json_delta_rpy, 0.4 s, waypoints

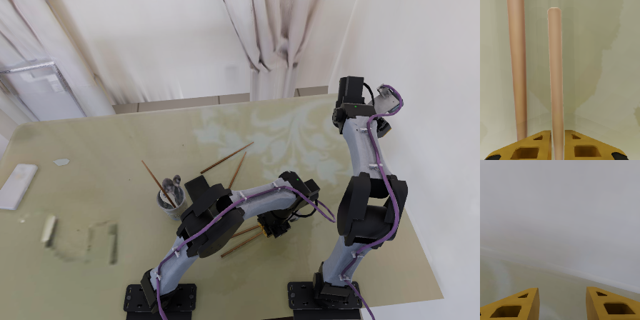R 428 -413 226, 28 -80 -53, -93 -37 7, 24. L 186 -77 21, -11 25 -96, -87 -50 -4, 4. Camera -93 -16 915, 51 2 -86, -1 -100 -2

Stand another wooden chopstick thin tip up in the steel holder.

{"right": {"position": {"x": -20.3, "y": 44.7, "z": -30.9}, "rotation": {"roll": 13.7, "pitch": 4.3, "yaw": 2.6}, "grip": 0.27}, "left": {"position": {"x": 26.5, "y": 37.1, "z": 85.2}, "rotation": {"roll": -8.3, "pitch": -14.6, "yaw": 12.5}, "grip": 0.00}}
